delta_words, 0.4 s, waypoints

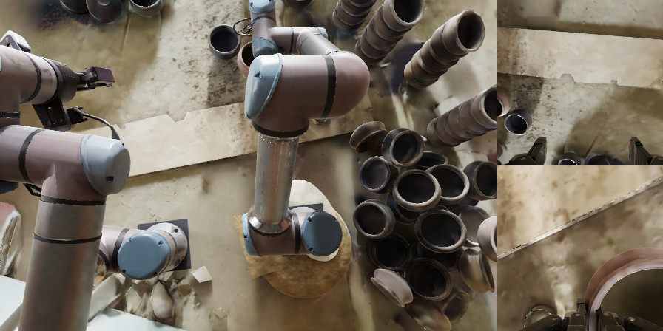R 152 1034 598, 23 97 -5, -96 23 18, 11. L -312 602 272, 1 93 36, -96 11 -26, 88. Camera 1119, 6 98 17, 100 -6 0

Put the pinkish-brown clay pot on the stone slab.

R left 43 up 32 near 111 tipaway 0 close 11 L right 11 down 138 away 37 tipnear 19 ccw 23 tipright 19
